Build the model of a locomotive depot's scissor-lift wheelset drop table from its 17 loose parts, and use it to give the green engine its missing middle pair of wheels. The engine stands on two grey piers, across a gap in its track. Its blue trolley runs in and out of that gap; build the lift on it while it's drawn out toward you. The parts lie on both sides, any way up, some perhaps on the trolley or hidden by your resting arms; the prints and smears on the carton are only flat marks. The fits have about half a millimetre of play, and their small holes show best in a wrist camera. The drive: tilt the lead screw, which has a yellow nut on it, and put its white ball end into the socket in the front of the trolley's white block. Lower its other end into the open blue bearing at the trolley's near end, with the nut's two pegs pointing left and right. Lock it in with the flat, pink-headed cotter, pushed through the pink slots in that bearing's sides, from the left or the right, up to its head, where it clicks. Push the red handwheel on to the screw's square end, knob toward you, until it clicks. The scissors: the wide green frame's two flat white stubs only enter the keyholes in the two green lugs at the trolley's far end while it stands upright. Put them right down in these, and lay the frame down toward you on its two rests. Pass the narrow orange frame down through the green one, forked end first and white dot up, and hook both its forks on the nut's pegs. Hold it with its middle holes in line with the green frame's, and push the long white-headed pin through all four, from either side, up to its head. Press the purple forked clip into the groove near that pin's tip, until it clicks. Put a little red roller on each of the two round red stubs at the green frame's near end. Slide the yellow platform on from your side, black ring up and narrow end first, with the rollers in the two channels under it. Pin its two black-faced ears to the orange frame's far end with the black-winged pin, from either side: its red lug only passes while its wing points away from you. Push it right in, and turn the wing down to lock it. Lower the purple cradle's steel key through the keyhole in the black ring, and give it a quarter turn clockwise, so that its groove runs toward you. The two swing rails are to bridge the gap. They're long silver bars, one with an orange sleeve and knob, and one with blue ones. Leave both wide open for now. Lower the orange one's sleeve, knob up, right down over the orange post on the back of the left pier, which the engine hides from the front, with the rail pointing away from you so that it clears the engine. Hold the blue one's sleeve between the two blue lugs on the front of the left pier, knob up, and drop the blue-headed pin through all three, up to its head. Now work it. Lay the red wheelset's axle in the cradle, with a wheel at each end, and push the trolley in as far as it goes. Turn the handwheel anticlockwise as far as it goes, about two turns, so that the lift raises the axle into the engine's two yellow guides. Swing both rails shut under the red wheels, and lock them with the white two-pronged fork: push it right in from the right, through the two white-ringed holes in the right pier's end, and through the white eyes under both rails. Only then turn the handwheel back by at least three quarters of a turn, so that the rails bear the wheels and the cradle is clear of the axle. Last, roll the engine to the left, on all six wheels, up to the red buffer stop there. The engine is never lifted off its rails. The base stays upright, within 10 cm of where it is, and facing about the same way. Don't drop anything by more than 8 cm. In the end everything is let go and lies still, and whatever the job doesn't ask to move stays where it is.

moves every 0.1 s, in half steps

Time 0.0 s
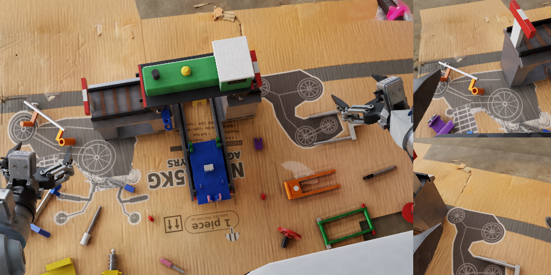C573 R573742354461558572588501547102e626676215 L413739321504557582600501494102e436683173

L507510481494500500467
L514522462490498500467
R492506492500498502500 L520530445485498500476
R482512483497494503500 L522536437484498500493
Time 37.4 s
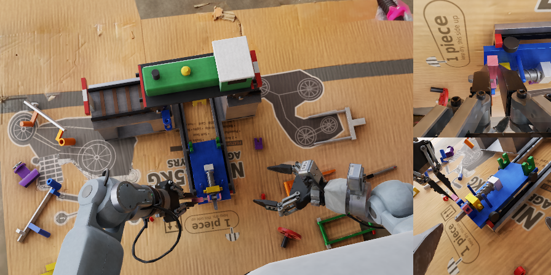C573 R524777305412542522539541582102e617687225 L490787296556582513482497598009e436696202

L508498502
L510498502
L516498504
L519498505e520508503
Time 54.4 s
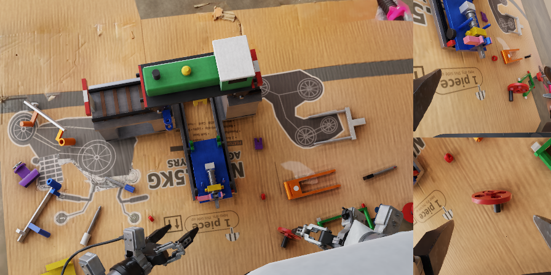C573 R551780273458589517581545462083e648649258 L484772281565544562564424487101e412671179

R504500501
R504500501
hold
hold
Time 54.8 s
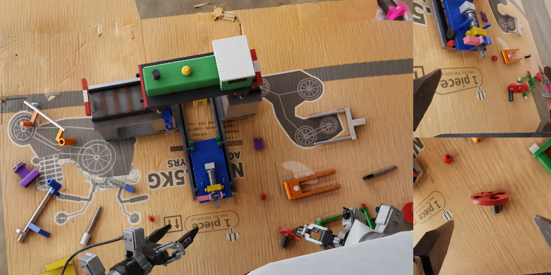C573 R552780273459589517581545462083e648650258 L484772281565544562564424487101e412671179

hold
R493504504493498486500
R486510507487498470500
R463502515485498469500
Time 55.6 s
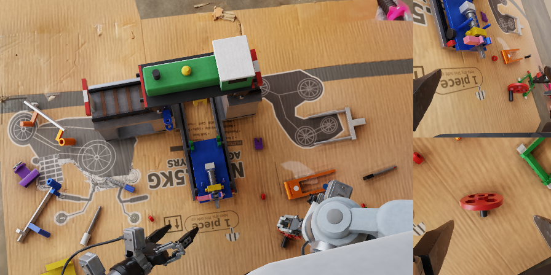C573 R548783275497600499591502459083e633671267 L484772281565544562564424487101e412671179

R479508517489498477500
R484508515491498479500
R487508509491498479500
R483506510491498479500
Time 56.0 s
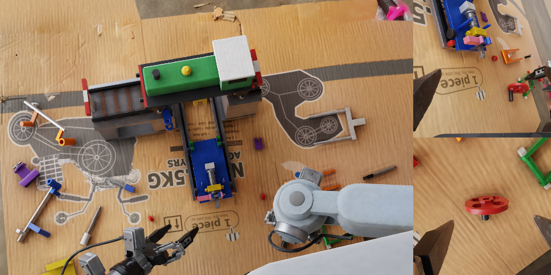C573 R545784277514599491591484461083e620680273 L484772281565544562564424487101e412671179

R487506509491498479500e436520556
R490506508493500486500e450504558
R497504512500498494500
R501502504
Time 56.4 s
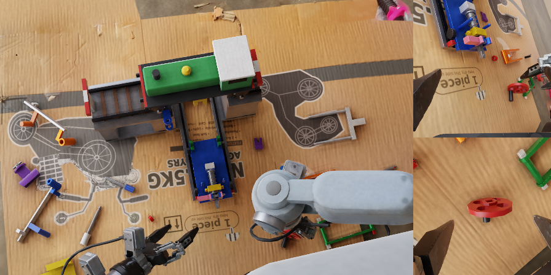C573 R544785278521597488589475462083e612682281 L484772281565544562564424487101e412671179

hold
hold
hold
hold
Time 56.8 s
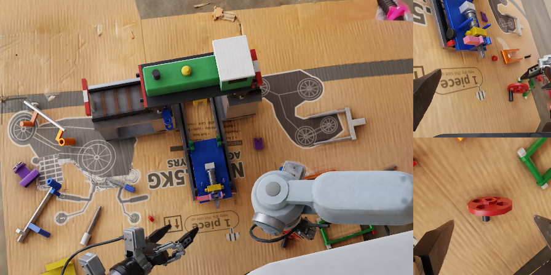C573 R544785278521597488589475462083e614681280 L484772281565544562564424487101e412671179

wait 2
R504502499505502514500
R509502496512502528500
R521500489513500530500
R514498485513500532500e579444466
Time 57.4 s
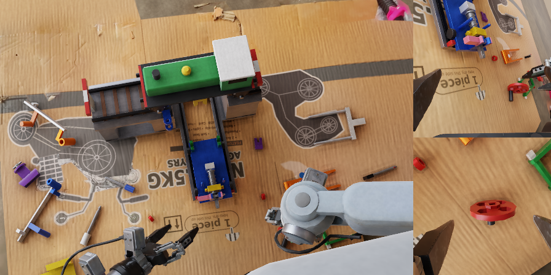C573 R545786279503600496592496460083e625674275 L484772281565544562564424487101e412671179

R514498487513500532500e574440467
R518498484513500532500
R517500482511500532500
R519500482511502530500
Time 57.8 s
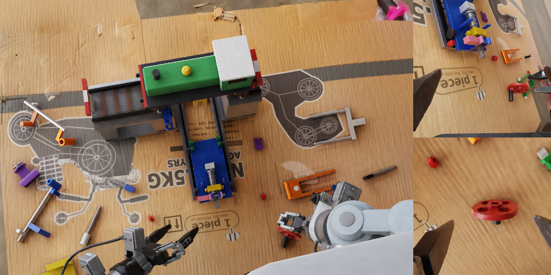C573 R547786278479597507589522461083e638663268 L484772281565544562564424487101e412671179

R516500487506502516500
R516502487506500516500
R508500494512500528500
R525506490506500516500
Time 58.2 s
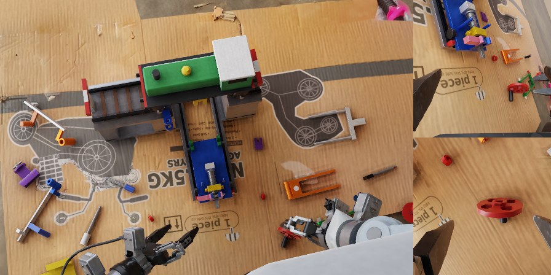C573 R548786276464592513584539462083e643656264 L484772281565544562564424487101e412671179

R526508488506500516500
R510502494512502528500
R525508490507502514500
R521510489
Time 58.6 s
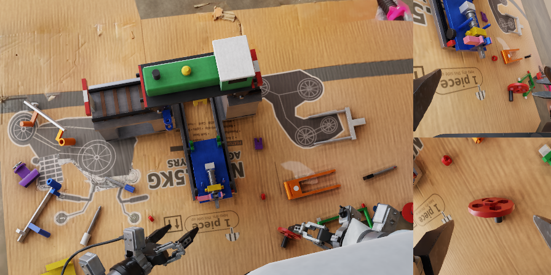C573 R550786275453586518578551464083e646653261 L484772281565544562564424487101e412671179

hold
hold
hold
R493514504
R486528507
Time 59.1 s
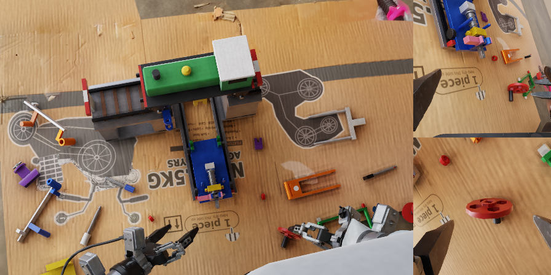C573 R550788275453586518578551464083e645654261 L484772281565544562564424487101e412671179

R482530506
R488520507
R492516508
R490516508
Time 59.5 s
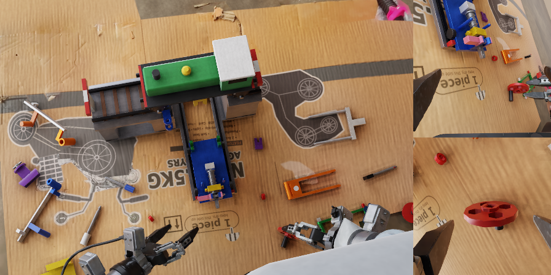C573 R547792276453586518578551464083e643659261 L484772281565544562564424487101e412671179

R492514506
R493512504499500498500
R495508505
R490506506
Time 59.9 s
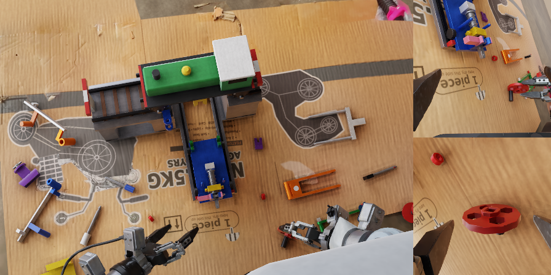C573 R546795276454587518579550464083e641661262 L484772281565544562564424487101e412671179

R493510504
R495510505
R497504503500500500460
R497500503500500500460
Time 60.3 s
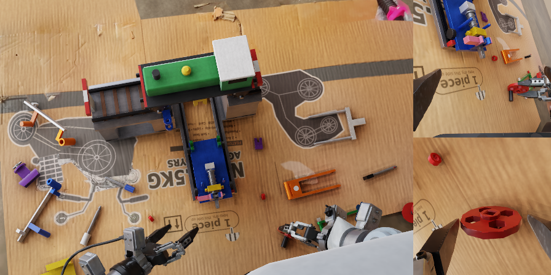C573 R546796277454587518579549464066e640662262 L484772281565544562564424487101e412671179

R497500503500500502460
R498500501500500502460
R499500504500500500460
R498498501500500500460
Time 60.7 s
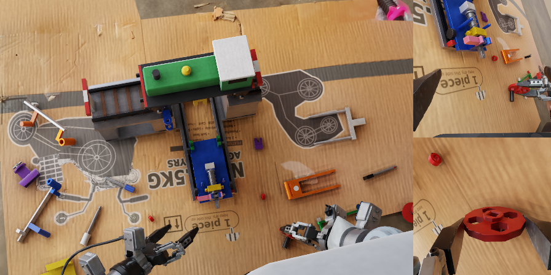C573 R546796277453587517579550464060e641662262 L484772281565544562564424487101e412671179

hold
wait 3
R498480500
R498460500500498500490
R474460506501488496490
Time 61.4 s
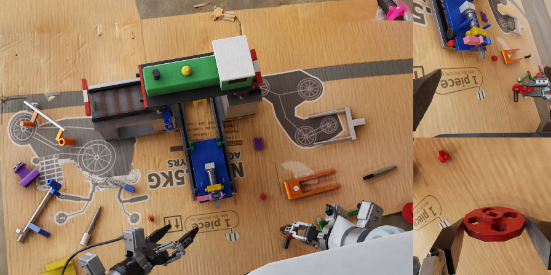C573 R545792277454587516580549465060e641661263 L484772281565544562564424487101e412671179

R445470513501478494490
R435474513500480498490
R435482511501478496490
R436492509502474492490
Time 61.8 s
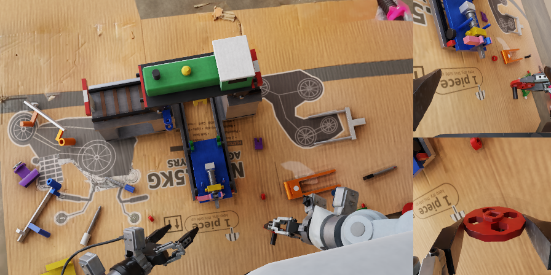C573 R534788279456589509587545479060e637664267 L484772281565544562564424487101e412671179

R431490514501476496490
R433490514501478496490
R432494516502476492490
R435494513501476494490
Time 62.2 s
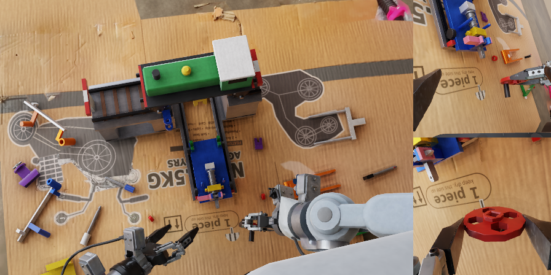C573 R519786281459591502591541494060e628672274 L484772281565544562564424487101e412671179

R436494515501476494490
R445498515502478492490
R442496516501480494490
R468500511501488496490
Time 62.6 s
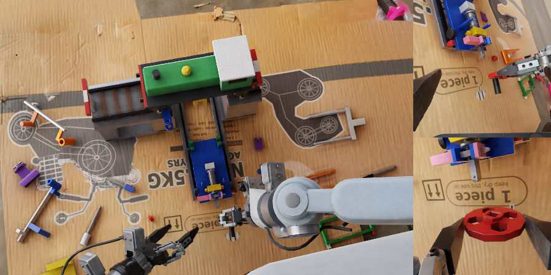C573 R507785284462592497592538508060e618677281 L484772281565544562564424487101e412671179

R477506511501490496490
R481512510499490496490
R476510513500492498490
R486512513501494496490
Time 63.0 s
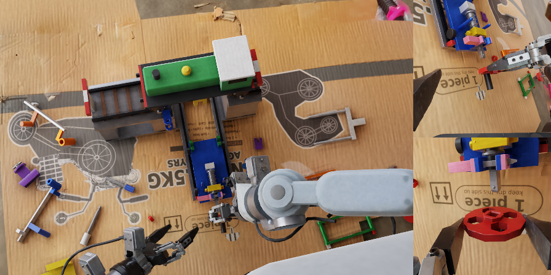C573 R503786285464593495592536513060e613679284 L484772281565544562564424487101e412671179

R492510506501494496490
R495510505
R500514506
R502518507
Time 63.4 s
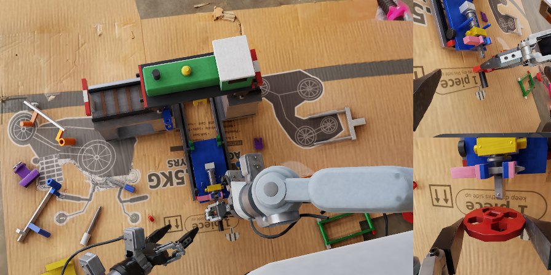C573 R501788287465593494592536515060e611680285 L484772281565544562564424487101e412671179

R502518509
R502514507
R503508503
R502504500
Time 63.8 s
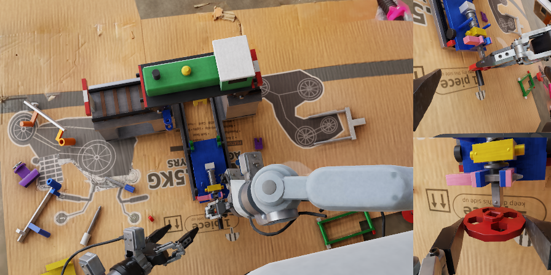C573 R501789288465594495592535515060e610681285 L484772281565544562564424487101e412671179

hold
hold
R502504499
R502502500
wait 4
R503502503497494505490
R506504508496490509490
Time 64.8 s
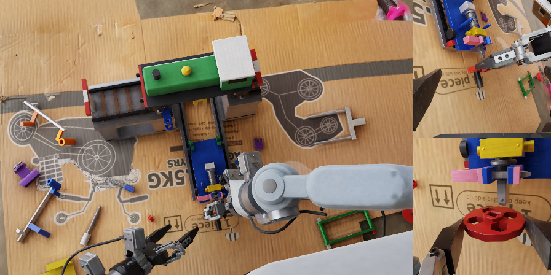C573 R500789287462592492591539518060e610680286 L484772281565544562564424487101e412671179

R515506514499496504490
R510504509
R502500500
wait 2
R501500502
R502500507
R502500509
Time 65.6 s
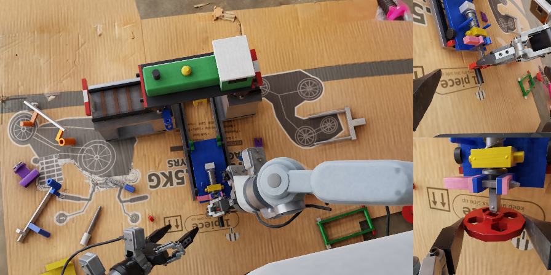C573 R502790289462592491590539519060e611679286 L484772281565544562564424487101e412671179

R501500511
R501502511
R500500510
R498500510
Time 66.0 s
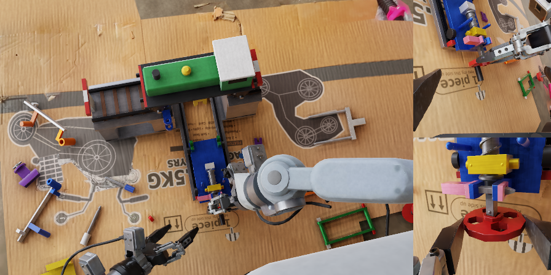C573 R502790290462592491590539519060e611679287 L484772281565544562564424487101e412671179

R497498514
R495500519
R497500520
R497500520
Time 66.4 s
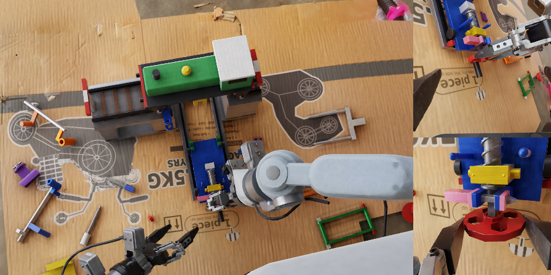C573 R501790293462592491590539519060e610679288 L484772281565544562564424487101e412671179

R497500520
R498500518
R499500512
R500500506
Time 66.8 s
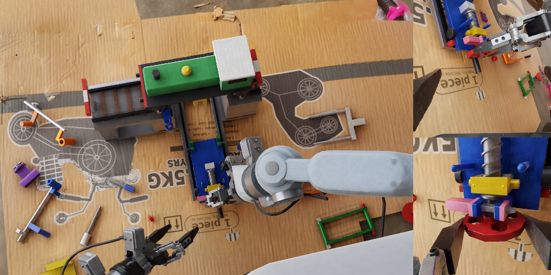C573 R501790295462592491590539519060e610679288 L484772281565544562564424487101e412671179

R499500506
R499500506
R499500504
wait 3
R499500504
hold
R501500504
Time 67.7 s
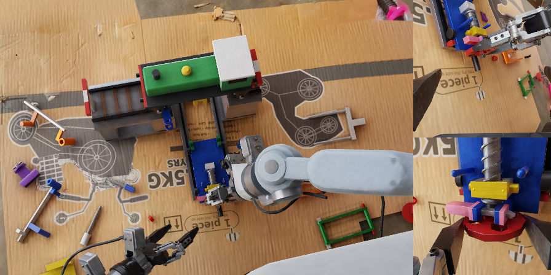C573 R501790295462592491590539518060e609679289 L484772281565544562564424487101e412671179

R500498506
R500498508
R500500500
hold
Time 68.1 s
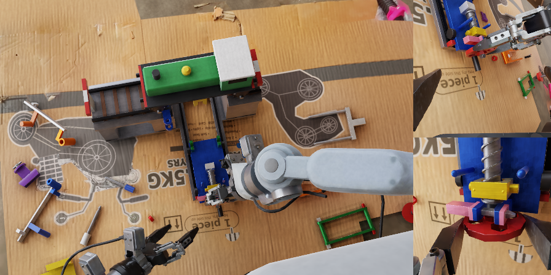C573 R501790295462592491590539518060e609679289 L484772281565544562564424487101e412671179

hold
hold
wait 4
R500500500500500500514
R500500500500500500510
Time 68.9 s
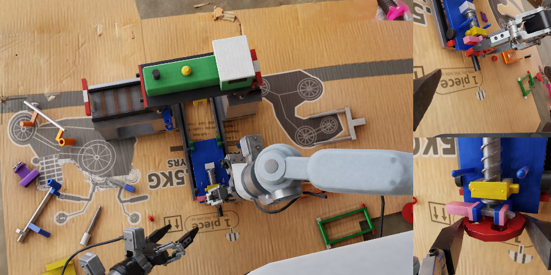C573 R501790296462592491590539518064e609679289 L484772281565544562564424487101e412671179

R500500500500500500508
hold
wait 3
R504486501
R510474502
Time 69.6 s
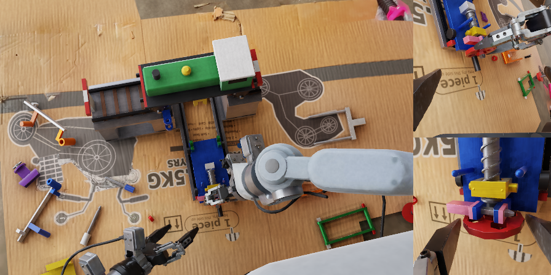C573 R502789296462592491590539518069e610678289 L484772281565544562564424487101e412671179

R517456504
R521444505
R511460505
R500484502
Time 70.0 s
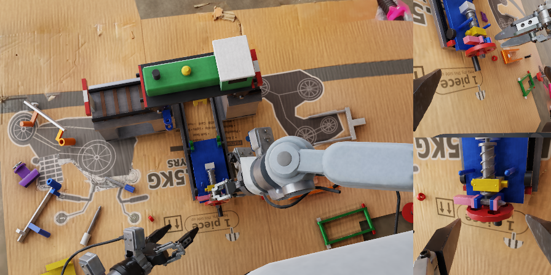C573 R505781297462592492590539518069e615674289 L484772281565544562564424487101e412671179

R499498496
hold
hold
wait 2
R515486498500494500532
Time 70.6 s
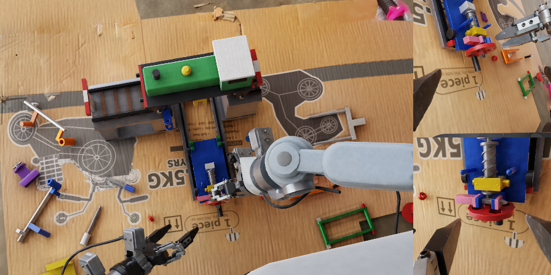C573 R505780296462592491590539519073e616673289 L484772281565544562564424487101e412671179

R529472499504490501532
R549478502509482504522 L489496518505506503500
R564488493513474505506 L481492536513510507500
R558498492510480502500 L479492536511508507500
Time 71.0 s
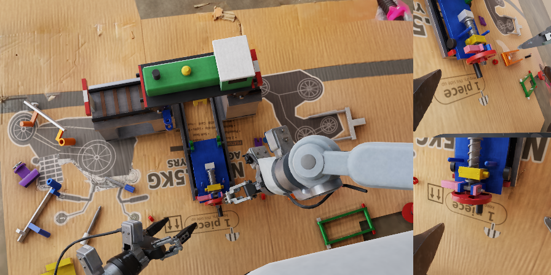C573 R516777296461592492586539533100e624666288 L483771285566543561565427480101e411672182

R548500491507480504500 L475492543513510505500
R549502494509476504500e529456507 L470488554518514509500
R559508494510478502500e529454507 L461488564520514511500
R557506494510478502500 L464486563518514511500
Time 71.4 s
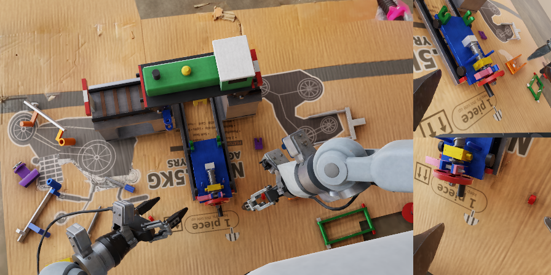C573 R526778295459591492578539549100e631658288 L478768295570539560566434466101e409675189

R557504494512476503500 L463488565518514511500
R555504493510478502500 L464486563520514509500
R562506491509476504500 L464488561520514509500
R570508493513472505500 L466490560518514511500e486508556
